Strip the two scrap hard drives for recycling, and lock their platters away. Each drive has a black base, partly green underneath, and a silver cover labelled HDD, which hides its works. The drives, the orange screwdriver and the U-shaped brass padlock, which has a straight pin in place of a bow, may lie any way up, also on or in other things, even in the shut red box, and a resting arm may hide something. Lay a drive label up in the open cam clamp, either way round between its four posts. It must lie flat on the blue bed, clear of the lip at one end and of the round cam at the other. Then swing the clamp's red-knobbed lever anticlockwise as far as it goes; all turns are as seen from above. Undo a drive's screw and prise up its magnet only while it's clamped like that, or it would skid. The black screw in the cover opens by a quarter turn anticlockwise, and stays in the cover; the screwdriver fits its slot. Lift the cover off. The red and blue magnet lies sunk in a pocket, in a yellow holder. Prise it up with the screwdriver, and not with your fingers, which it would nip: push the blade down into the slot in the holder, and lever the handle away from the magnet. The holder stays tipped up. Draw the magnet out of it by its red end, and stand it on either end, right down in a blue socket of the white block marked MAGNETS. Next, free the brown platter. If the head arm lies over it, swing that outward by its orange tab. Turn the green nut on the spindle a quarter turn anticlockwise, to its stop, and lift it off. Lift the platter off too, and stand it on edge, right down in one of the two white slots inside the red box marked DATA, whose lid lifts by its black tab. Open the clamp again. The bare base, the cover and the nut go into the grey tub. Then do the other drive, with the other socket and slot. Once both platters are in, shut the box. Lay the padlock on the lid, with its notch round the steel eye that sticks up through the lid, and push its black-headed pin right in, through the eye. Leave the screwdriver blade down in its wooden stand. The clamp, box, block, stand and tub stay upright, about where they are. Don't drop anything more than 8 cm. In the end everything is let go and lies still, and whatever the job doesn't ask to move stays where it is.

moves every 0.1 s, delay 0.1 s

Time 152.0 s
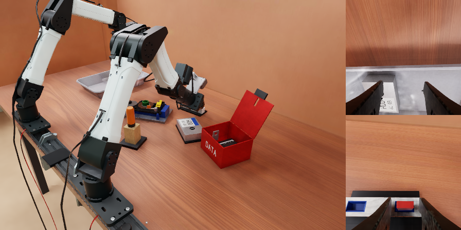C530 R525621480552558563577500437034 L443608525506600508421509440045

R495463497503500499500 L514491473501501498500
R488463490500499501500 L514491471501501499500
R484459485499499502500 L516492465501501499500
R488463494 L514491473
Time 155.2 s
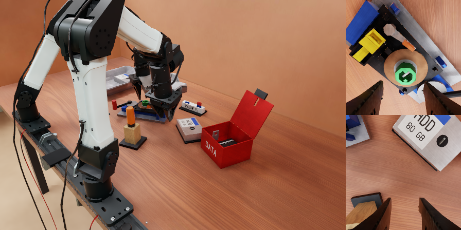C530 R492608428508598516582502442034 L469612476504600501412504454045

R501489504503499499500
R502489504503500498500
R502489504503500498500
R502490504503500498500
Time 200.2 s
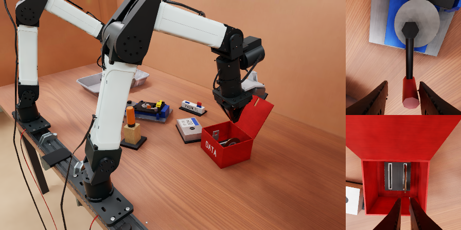C530 R543595408525596511543500410011 L438615485504600500485501401035

R467481483 L502499518502519501500
R475489487 L503499520503522501500
R486494493 L505499521503525501500
R492498496 L508499522502527501500
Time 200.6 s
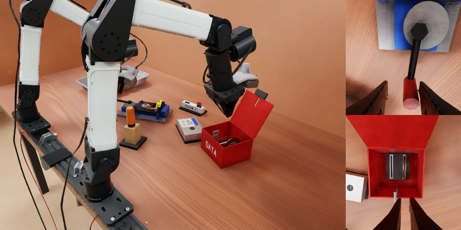C530 R537591404527596513543500410011 L440615490504600501466502406035

R493498496 L509498522502529501500
R494497496 L511498519502529501500
R494496497 L511498517502529501500
R496496498 L508499513502521501500
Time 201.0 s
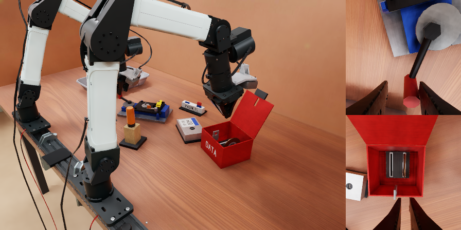C530 R536591404526596512543500410011 L445615496504600500440503420035

R498496499 L507499511502519501500
R499499499 L506499510502517501500
L507499510502516501500
L507499508502514501500
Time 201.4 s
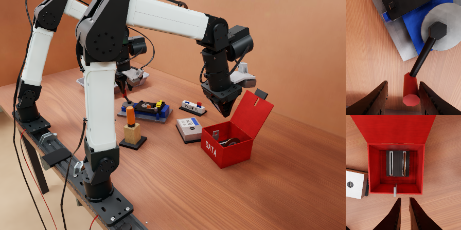C530 R535591403527596513543500410011 L448615498504600500429503430035

L505501506501515501500
L504503504500516502500
L504505502500517503500
L504505501500514503500
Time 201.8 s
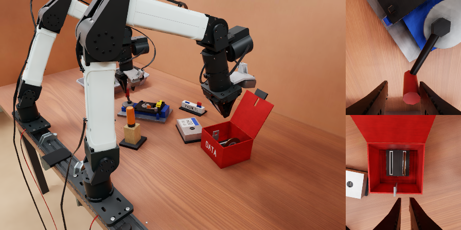C530 R535591403527595513543500410011 L450615499503600500420502441035

L502504501500510502500
L500502501500506501500
L500500500501504501500
hold
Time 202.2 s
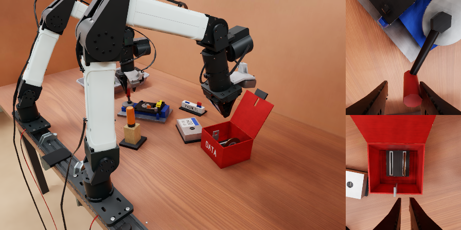C530 R535590403527595513543500410011 L450616499501600500416501446035

hold
L502488502502501497500
L504477502504501494500
L503464497503497495500
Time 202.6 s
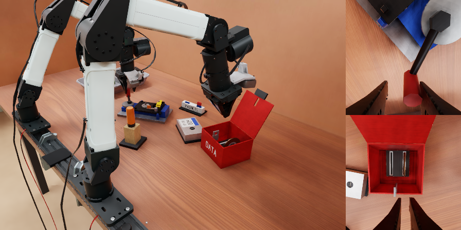C530 R535591403527595513543500410011 L450616500501600500415501447035

L501451491502494496500
L512464483500486496500
L521486476499479497500
L516501478498481499500
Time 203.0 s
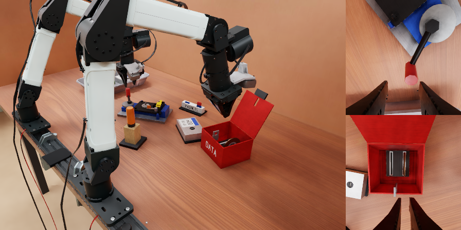C530 R535590403527595513542500409011 L453607497504600502419504442035

L516505476497477499500
L519506475497474499500
L525505471497470498540
L528505469497469497540
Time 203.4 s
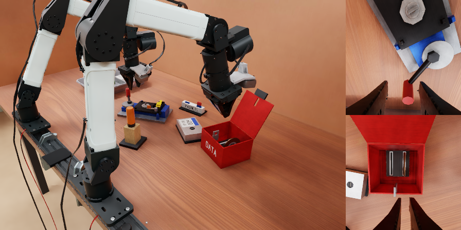C530 R535590403527595513542500409011 L460608488504600502434504425063

L519504479498475497537
L516504482498476498518
L515503483498478498509
L516503483498479498500
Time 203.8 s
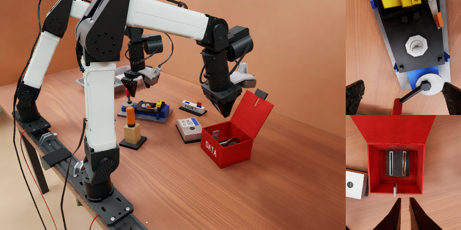C530 R535590403527595513542500409011 L465609483505600503449505414090

L512503485498483498500
L510505489498486498500
L507507492499488499500
L506509492499490499500
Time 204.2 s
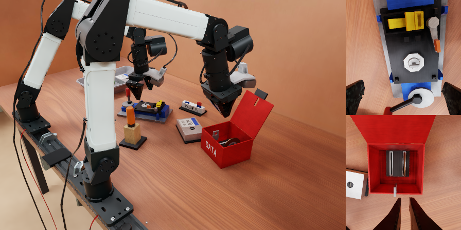C530 R535590403527595513542500409011 L469610480507600503460506409090

L506509491499491500500
L504509492499492500500
L503510492499492500500
L504509493499493500500
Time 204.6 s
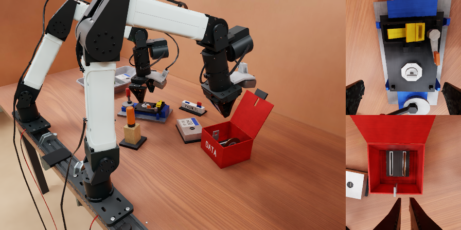C530 R535590403527595513542500409011 L471612478508600503465506406090

L500507494499494501500
L499507495499495501500
L499504497499496501500
L499503497499497501500
